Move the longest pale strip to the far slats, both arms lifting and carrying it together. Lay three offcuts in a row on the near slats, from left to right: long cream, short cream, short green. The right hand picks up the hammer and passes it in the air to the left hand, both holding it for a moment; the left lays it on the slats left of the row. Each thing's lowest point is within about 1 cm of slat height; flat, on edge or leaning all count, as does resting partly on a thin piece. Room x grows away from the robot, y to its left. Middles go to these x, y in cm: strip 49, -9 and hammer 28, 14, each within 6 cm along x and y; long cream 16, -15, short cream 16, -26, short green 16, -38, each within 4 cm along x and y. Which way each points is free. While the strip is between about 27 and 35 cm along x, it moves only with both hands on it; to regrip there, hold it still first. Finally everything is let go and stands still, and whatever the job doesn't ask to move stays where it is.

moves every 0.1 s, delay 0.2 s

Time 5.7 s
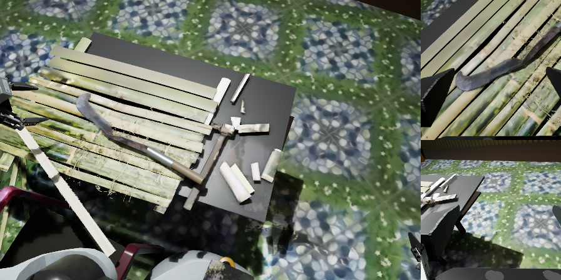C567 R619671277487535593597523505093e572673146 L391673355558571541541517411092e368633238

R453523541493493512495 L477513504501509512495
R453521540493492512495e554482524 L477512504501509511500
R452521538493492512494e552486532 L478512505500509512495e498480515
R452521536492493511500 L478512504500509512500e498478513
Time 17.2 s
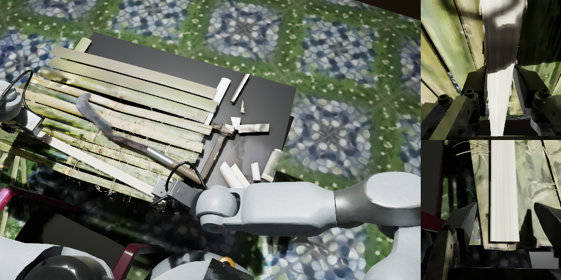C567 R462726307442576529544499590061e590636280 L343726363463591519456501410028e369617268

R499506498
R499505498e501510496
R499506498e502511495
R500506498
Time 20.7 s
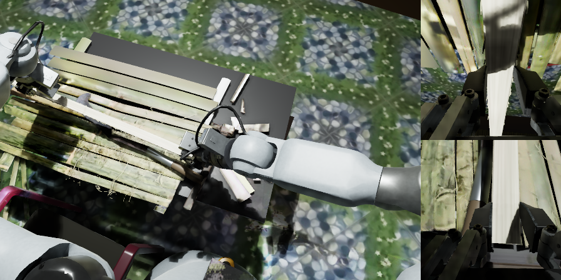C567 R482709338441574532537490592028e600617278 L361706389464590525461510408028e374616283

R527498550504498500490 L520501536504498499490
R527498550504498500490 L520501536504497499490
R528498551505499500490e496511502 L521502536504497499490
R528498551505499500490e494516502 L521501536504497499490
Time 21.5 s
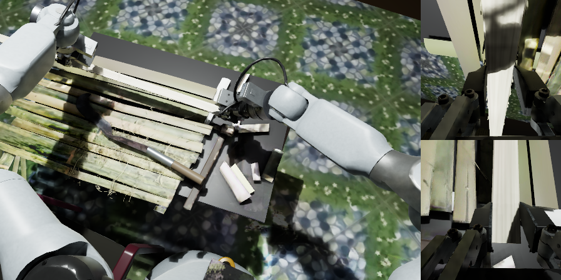C567 R506710375440572536531479593028e597622279 L382707418466589532468521408028e392616309

R519521535504499500490e476533506 L514523525503498499490
R509527521 L505529513
R505527513 L500529507e518509512
R501522506 L498525502e513506508
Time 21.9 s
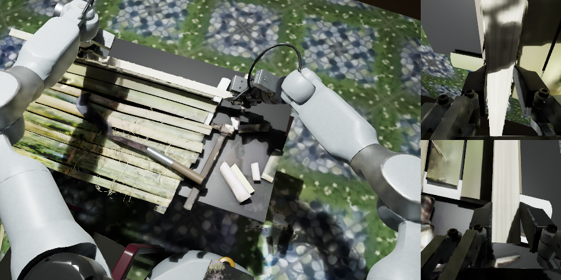C567 R515717390440571538528474593028e588630282 L390714430467588535470525408028e404620318

R500520502 L497520500
R499512502e494514498 L498513500
R499507502e497511498 L498508500
R498500502 L498502501
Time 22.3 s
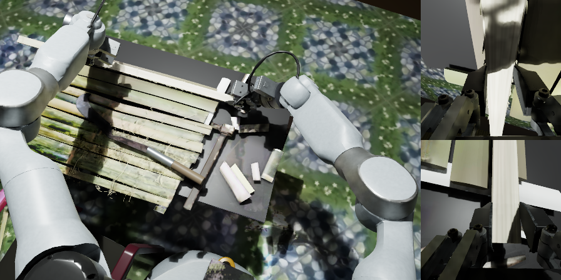C567 R516726392440570538528474592028e582637283 L391724431467588535471526408028e409624321

R499498501 L498500501
R499498501 L498500501
R499498501 L498500501
R499498501 L498500501
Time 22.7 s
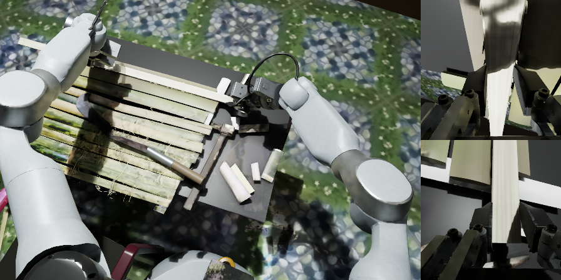C567 R516728392440570538528474592028e581639283 L391725431467588535471526408028e409625321

R498498501 L498500500
R499498501
hold
R499498501500500500514 L499498500500499500515
R499497501500500500514 L499498500500499500515
R499496500500500500511 L499497500500500500513
R500495501 L501497499500500500505
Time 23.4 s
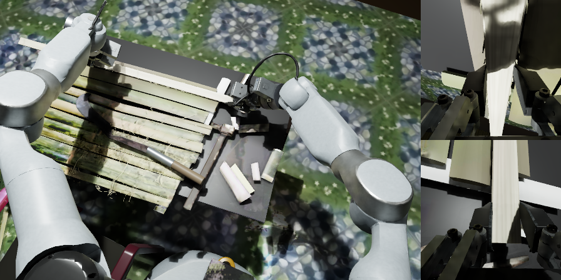C567 R515728392440570538528474592032e581639283 L390725431467588535471526408033e409625321

R503485501 L502487499
R507476500 L503479499e496482499
R510464499 L510470495500501499500e488474494
R511457496e530485490 L514466488499502499500
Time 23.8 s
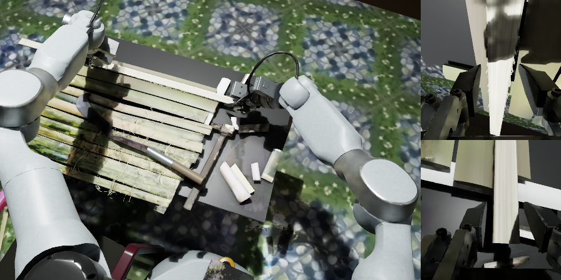C567 R516725391440571537528475593040e584638282 L390721431466587535472526408042e407622320

R519459490499505501500e540489482 L533478474498506497500
R523462485497511503500 L549489463498509496500
R528475479495515503500 L557499455497511495500
R529484475493517504500 L559501456497511495500
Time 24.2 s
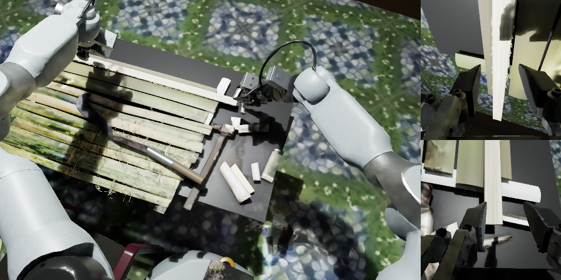C567 R524711388442571540534477591040e597632277 L396709425469588536470527409042e399613315

R532492472492518504500 L557502455497510495505
R534494472492519503500 L556502455497510495505
R533495472492519503500 L554501455498509496505
R533494472493519504500e526508465 L554500455498509496500
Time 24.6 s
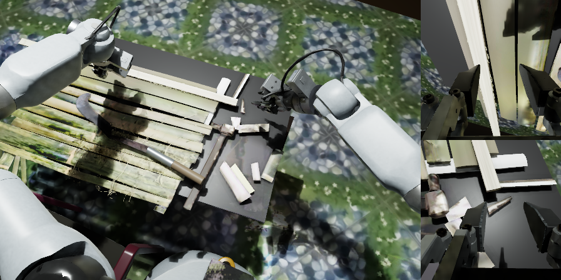C567 R540705379451574547559488580040e614631263 L416709407480591537460527412044e390611306

R534495472493519504500 L554500454497510495500
R535496472492518503500 L552500455498510496500
R535494474492518503505e521463479 L552499456498509496500
R540495474492519501505 L553499454498509495500
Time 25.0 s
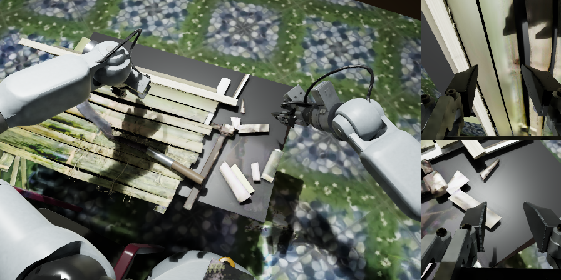C567 R555704367462577551581501559040e624632249 L436709390489592537452527417048e385611301

R542497473492519501505 L551498455498509495505
R539498472492519502500 L551499455498509496505
R540497473492519502500 L552499455498509496505
R539497473492519502500e510479477 L552499453498510496500
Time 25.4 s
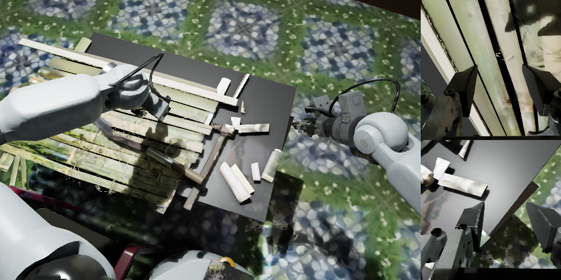C567 R571702356473582551594511533045e631621240 L455708372498593536445529422050e384611300

R540496474492519502500e509482477 L550499454498510496500
R540496474492519502500 L550499454498509496500
R538497476492518502500 L550499454498509496500
R535497477493517502500 L550500454497510496500
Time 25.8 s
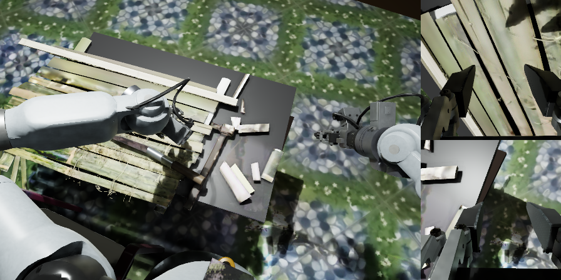C567 R587701345483587547598518502046e635614230 L475708355508594533437531428053e388611304

R529496481494514501500e503485486 L549500454497509496505
R525497484495511501500e502483490 L548499455498509496505
R518498489497508500500 L546499455496511494505
R511500494498504499500 L527499472500504498500
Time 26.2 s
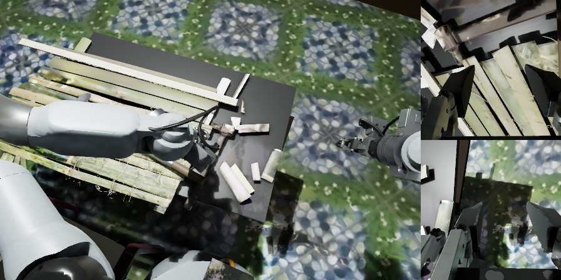C567 R600700336490591541595521478046e637610223 L496708337518594529431533435056e398609313

R506500495498503500500 L528499471501503499500e591387525
R505499497 L532505470502505500500e596409525
R504499499e499486501 L531512468503508500500e584451520
R503500500e498483503 L515524480501507499500
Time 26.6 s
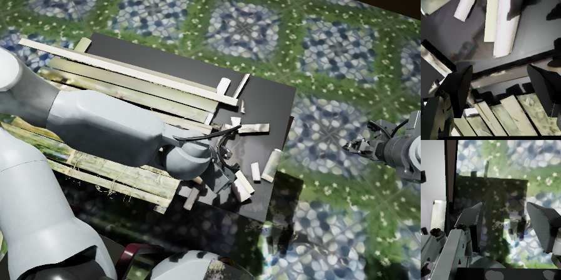C567 R603700333492592539594520471046e637607221 L512708323527593523428536440059e414595321

R502500500 L506533487498505498500
R502501499 L499529494498503499500e522504507
L498520497498502500500e523494503
Re499490502 L498509500
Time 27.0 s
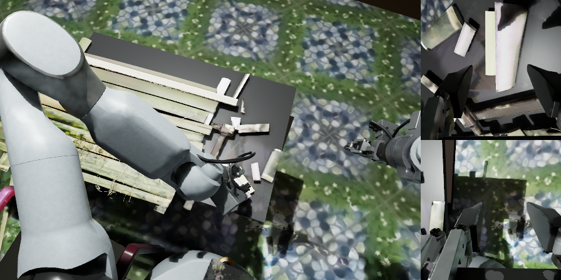C567 R604699333493592539593520470046e637604222 L519717316532592522424539448059e435588327

Re499490502 L498503500
L499501498
L499501498
L499501498
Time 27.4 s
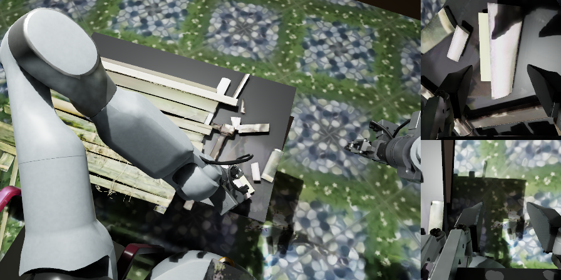C567 R604700333493592539593519470046e637602222 L519721316532592521423538448059e440587328

L499501498
L499501498
hold
hold
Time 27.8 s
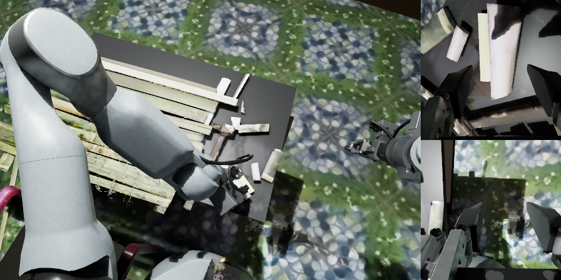C567 R604700333493592539593520470046e637602222 L519721316532592521423538448059e440587328

hold
L500508502500501500500
L500516506
L501523510501501500500e521507505
L503527511e527508506
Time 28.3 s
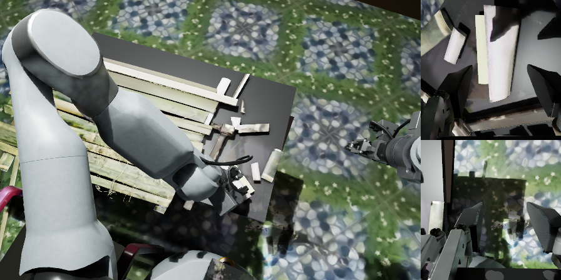C567 R604700333493592539593520470046e637602222 L519723316532593520423538449059e441588328

L503524509
L503519508
L504512505
L503507504e518497500
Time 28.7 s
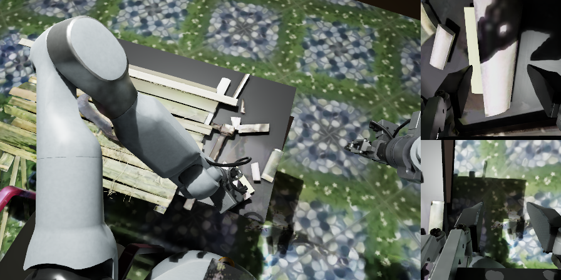C567 R604700333493592539593520470046e637602222 L520733319532593520422538450059e449591330

L502502502500500500460e516493499
L501500503501501500460
L500500502501500500460
L500500502500500500466
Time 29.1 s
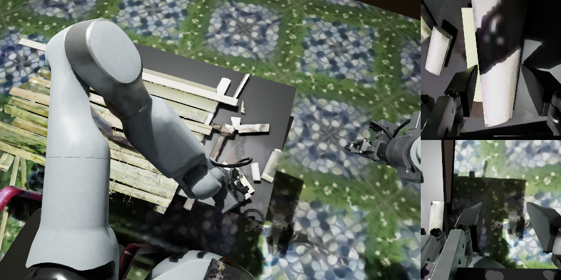C567 R604700333493592539593520470046e637602222 L521735319532593520422538450042e454592331

L501499501500500500466
L500499501500500500466
hold
hold
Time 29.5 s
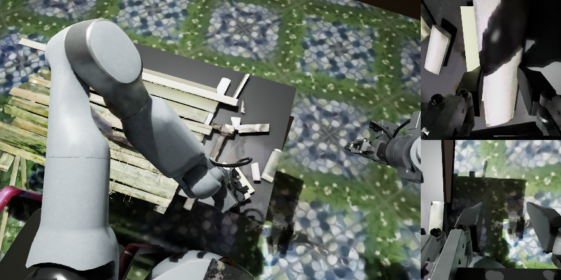C567 R604700333493592539593520470046e637602222 L521735319532593520422538450035e454591330

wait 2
L502490502
L503480503
L506469504
L506463503e498463485
L504454506e492455479
L498450507
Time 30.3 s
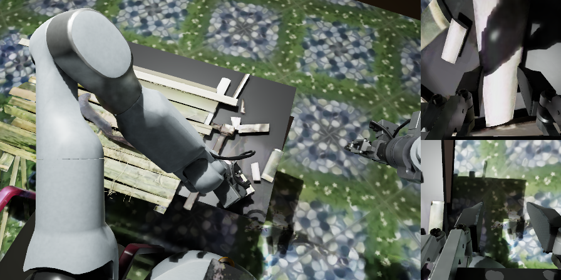C567 R604700333493592539593520470046e637602222 L522726322532593520422538450035e451583327

L473466507500502502490
L451483506498505504490
L436498504497504506490
L438501506498504505490
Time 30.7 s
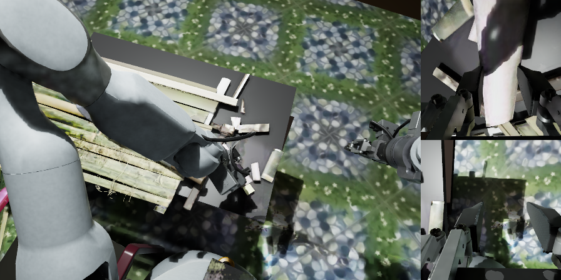C567 R604700333493592539593520470046e637602222 L516710325531593519420536452035e442567318

L438504503497504505490e459494480
L438503505498503505490e458496479
L438503505498503505490
L439503505498504505490
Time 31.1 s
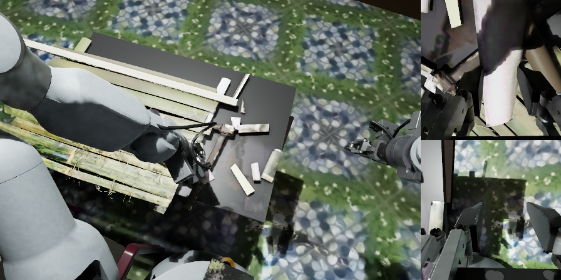C567 R604700333493592539593520470046e637602222 L490711328525596514414529458035e426561309

L438503507498504505490
L438502508498503505490e472498478
L438502509498503505490e473501479
L438503508498503504490
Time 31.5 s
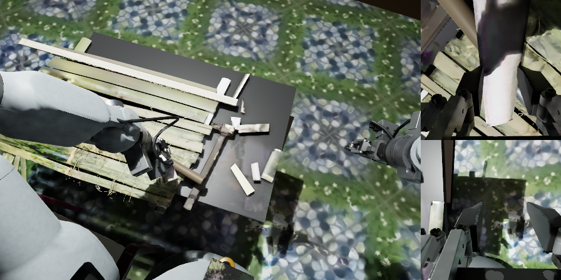C567 R604700333493592539593520470046e637602222 L464712330518598509409520464035e416558301

L438502509499503505490
L438502509499503505490
L438502509499504505490e486503489
L437503509498504505490e484506491
